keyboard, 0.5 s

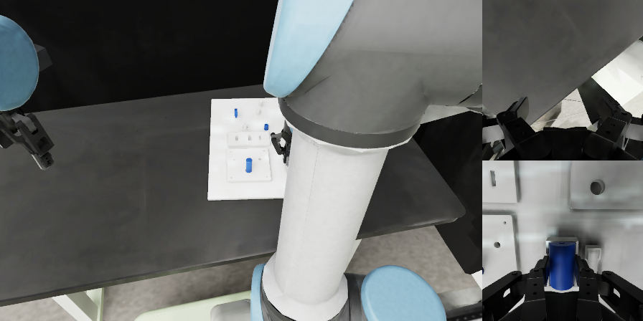R 136 664 593, 0 100 0, 100 0 4, 30. L -338 401 371, -1 100 0, 87 1 -49, 85. Camera 703, 0 75 66, 100 0 0

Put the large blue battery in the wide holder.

R> e1 z14
